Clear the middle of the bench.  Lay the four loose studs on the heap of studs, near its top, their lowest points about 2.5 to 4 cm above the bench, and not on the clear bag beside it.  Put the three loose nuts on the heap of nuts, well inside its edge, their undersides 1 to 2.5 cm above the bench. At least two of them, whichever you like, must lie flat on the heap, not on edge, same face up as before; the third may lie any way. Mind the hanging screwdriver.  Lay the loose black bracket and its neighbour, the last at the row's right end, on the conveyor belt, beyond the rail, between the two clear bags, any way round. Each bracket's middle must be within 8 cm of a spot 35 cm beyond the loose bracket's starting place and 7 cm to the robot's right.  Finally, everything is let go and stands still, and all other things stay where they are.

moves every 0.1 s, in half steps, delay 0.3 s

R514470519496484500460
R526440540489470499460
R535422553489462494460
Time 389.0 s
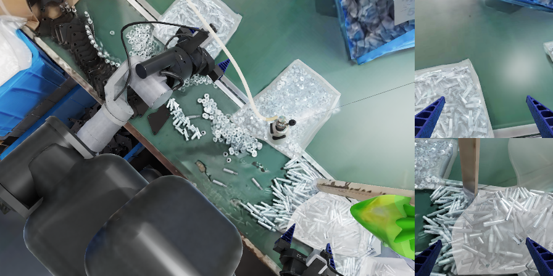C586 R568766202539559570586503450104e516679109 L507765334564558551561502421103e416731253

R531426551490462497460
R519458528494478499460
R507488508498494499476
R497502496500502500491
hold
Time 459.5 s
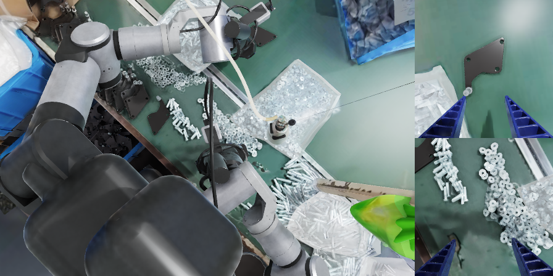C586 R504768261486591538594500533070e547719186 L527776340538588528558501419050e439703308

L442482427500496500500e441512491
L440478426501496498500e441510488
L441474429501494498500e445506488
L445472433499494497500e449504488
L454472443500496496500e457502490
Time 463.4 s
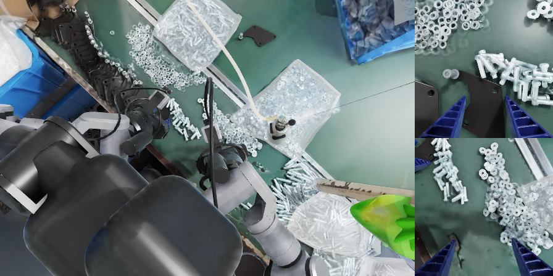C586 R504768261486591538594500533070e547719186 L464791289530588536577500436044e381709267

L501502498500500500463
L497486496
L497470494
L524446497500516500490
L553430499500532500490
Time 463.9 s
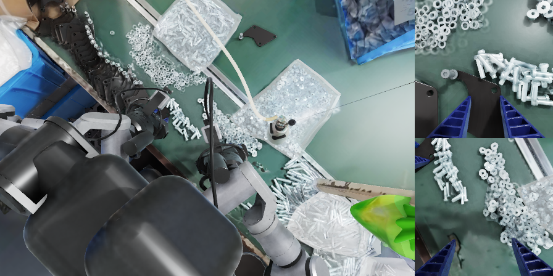C586 R504768261486591538594500533070e547719186 L464790288530588536577500436038e382710268

L570418506502536496490
L568420505502536496490
L543452505502522496490
L517482507502506496490
hold
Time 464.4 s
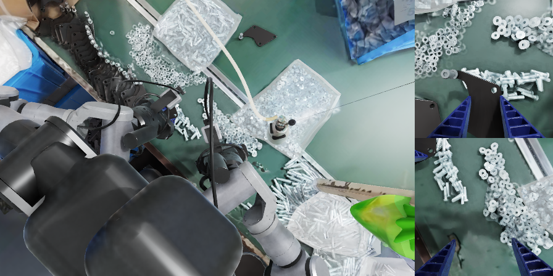C586 R504768261486591538594500533070e547719186 L473776287536589528561500421038e385709277

hold
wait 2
L503504504e507502504
L513514514501502503490e517508511
L528526532e534516521
L544534545503504504490e548520529
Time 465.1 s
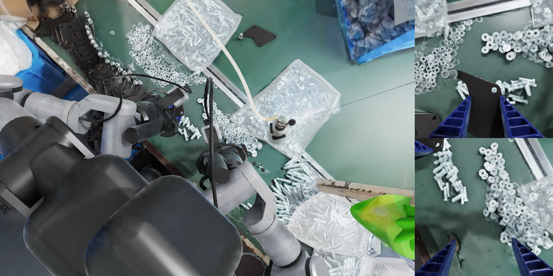C586 R504768261486591538594500533070e547719186 L477772288539588526556500417038e389709283

L557540559504504505490e561520538
L569538570503504504490e574518543
L580532578503504504490e584512546
L589520588e592506548
L596508587e598498547
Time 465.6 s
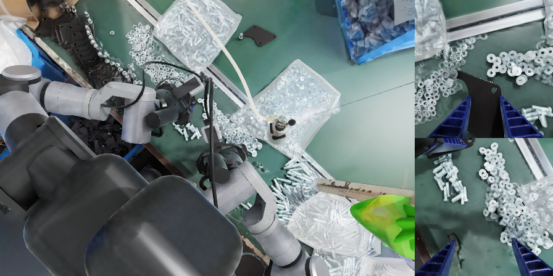C586 R504768261486591538594500533070e547719186 L488781299537589526553503415038e401712290

L597498585500498500490e597490544
L597486581e595482539
L590476572499498497490e587476532
L584470560498498495490e575474525
L569470549500496496490e562474520
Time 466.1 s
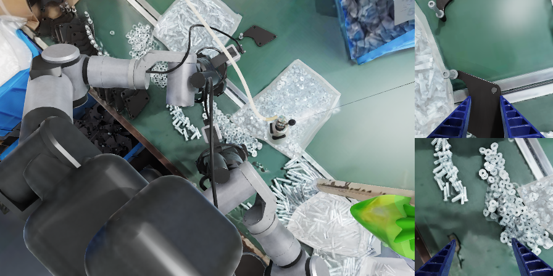C586 R504768261486591538594500533070e547719186 L512782321536589526553503416038e423711300

L551476535e550478514
L531486519498500499490e528486506
L512494507e511496501
L503498504
hold
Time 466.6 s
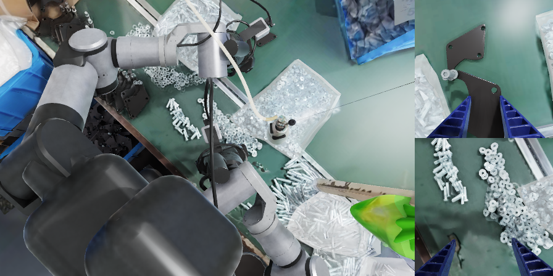C586 R504768261486591538594500533070e547719186 L528776331539589526555500416038e438706305

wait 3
L500518500
L500536500
L496548498
L496544498
L496532498
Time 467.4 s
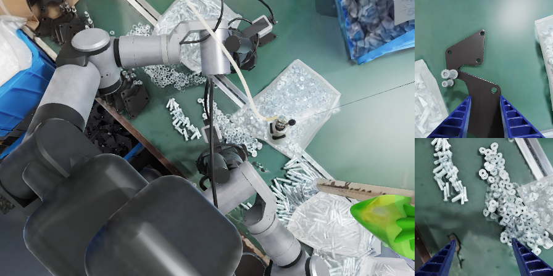C586 R504768261486591538594500533070e547719186 L529778332540588526555500416038e439707305

L496526498
L496522498
L497520496
L499518497
L499518497
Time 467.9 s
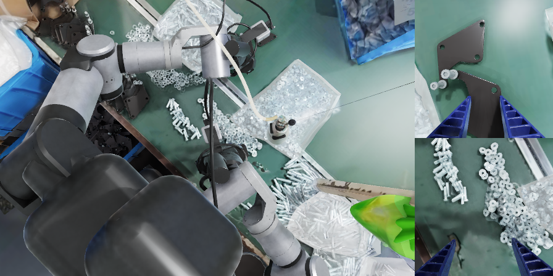C586 R504768261486591538594500533070e547719186 L528786332539588525555500417038e440709303

L496516498
L496514498
L498514499
L498510499502500501516
L496504498502500501516
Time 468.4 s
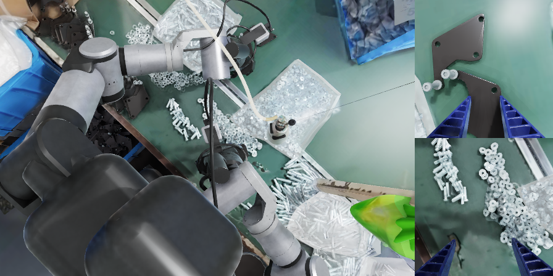C586 R504768261486591538594500533070e547719186 L529789332539588525555500417038e441710302

L497502496500500500514
L497504496
L496504498
L496504498
L498504499
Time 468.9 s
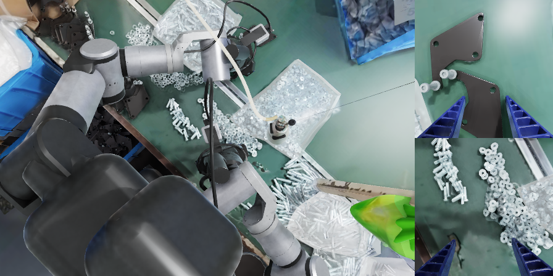C586 R504768261486591538594500533070e547719186 L529790332539588526555500417052e441710301

hold
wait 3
L500484500
L500468500
L502434501
L504408502
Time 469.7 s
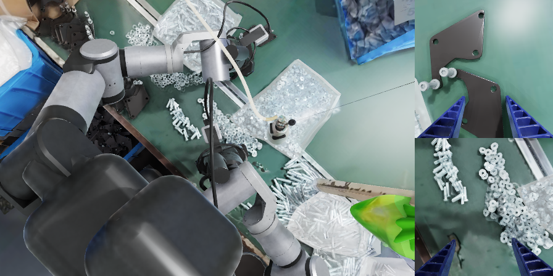C586 R504768261486591538594500533070e547719186 L528790332539588526555500417052e441710302

L508434502
L508478502
L500500500
hold
hold
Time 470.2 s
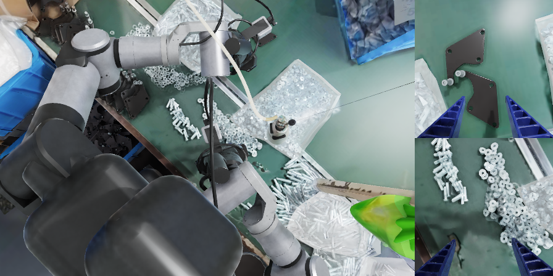C586 R504768261486591538594500533070e547719186 L528776332539588526555500417052e439706305

hold
hold
hold
hold
hold
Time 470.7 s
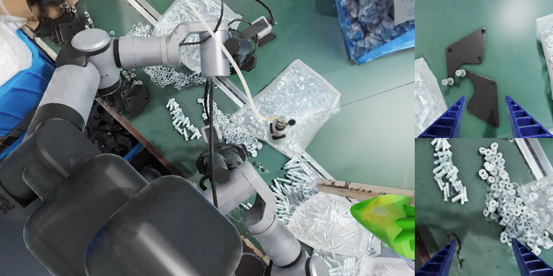C586 R504768261486591538594500533070e547719186 L528777332539588526555500417052e439706305

hold
hold
hold
hold
hold
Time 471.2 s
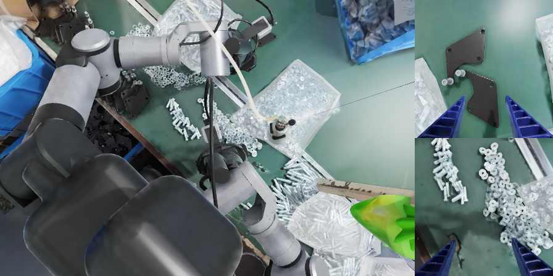C586 R504768261486591538594500533070e547719186 L528776332539588526555500417052e439706305

hold
hold
hold
hold
hold
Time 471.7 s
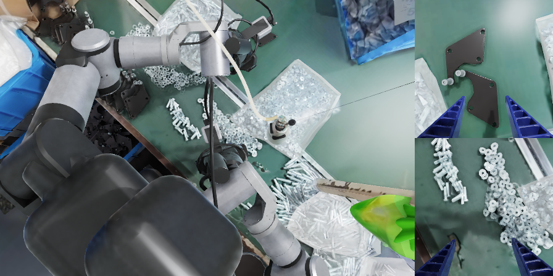C586 R504768261486591538594500533070e547719186 L528776332539588526555500417052e439706305

done
